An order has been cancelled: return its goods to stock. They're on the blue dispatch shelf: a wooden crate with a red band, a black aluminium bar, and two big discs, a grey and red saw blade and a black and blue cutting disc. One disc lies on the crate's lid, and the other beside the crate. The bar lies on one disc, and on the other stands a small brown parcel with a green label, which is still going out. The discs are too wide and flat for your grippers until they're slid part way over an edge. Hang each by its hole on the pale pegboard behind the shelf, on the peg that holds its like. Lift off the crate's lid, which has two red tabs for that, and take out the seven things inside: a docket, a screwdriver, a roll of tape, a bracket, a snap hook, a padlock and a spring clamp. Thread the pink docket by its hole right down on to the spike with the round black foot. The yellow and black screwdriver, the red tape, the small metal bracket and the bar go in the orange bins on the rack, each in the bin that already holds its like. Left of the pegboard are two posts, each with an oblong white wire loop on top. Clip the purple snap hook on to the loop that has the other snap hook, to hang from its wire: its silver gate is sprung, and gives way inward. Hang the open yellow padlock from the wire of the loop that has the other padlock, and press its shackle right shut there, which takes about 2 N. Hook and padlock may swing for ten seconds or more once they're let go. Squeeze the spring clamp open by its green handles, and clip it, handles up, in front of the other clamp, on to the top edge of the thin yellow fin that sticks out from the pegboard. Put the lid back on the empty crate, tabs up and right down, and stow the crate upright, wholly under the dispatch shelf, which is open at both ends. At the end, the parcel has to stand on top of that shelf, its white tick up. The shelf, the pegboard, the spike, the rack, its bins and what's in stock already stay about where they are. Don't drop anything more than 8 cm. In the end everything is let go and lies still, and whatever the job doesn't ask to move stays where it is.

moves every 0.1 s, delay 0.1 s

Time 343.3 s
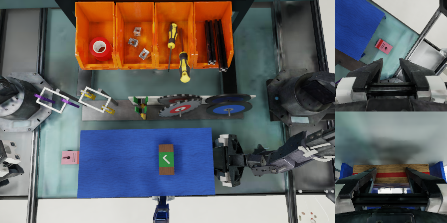C580 R536666239434576498504500400059 L417612230517596478418501442033

hold
hold
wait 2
R505499501
R511497503
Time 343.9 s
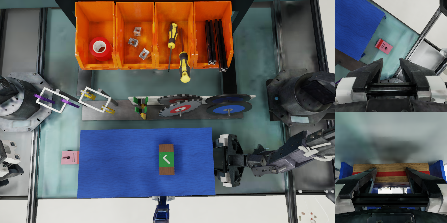C580 R536665239434575498503500400059 L417612230517596478418501442033

R522497504
R533497502
R546492500
R553485501
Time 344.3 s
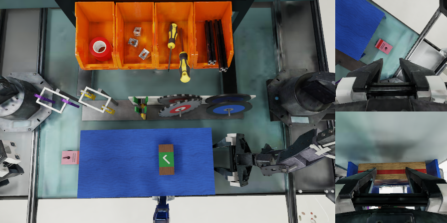C580 R544662240434575498503499400059 L417612230517596478418501442033

R552480502
R548479503
R535486505
R525492504
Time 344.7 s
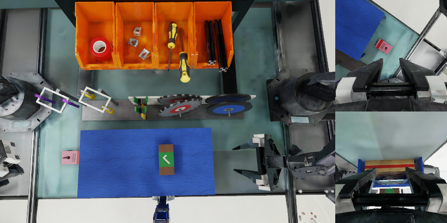C580 R560653239434575496504498400059 L417612230517596478418501442033

R513499505
R507503503
R504505504503499500500
R504505503503499500500
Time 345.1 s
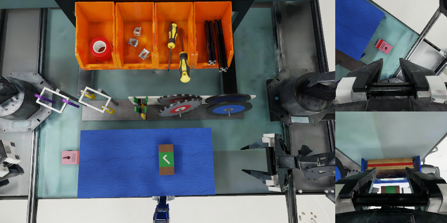C580 R562652239434575497502498400059 L417612230517596478418501442033

R504505503503499500500
R504505502
R503505502
R501503502
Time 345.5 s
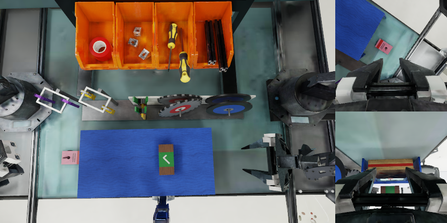C580 R563653240434575498503500400059 L417612230517596478418501442033

R501502501
hold
hold
hold
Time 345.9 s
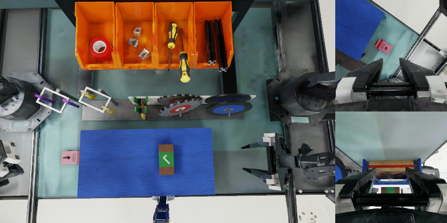C580 R563653240434575498504501400059 L417612230517596478418501442033

hold
hold
hold
hold
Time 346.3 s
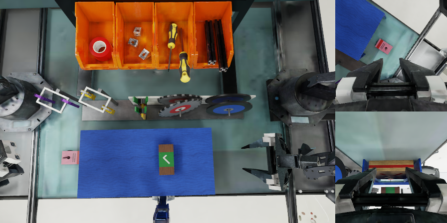C580 R563653240434575498504501400059 L417612230517596478418501442033

hold
hold
hold
hold
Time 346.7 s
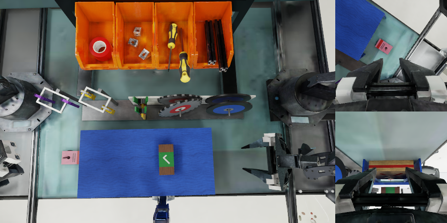C580 R563653240434575498504501400059 L417612230517596478418501442033

hold
hold
hold
hold
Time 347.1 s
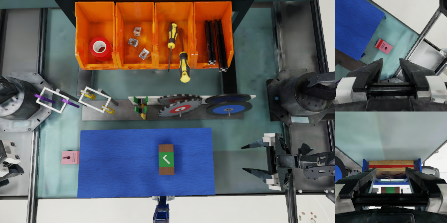C580 R563653240434575498504501400059 L417612230517596478418501442033

done
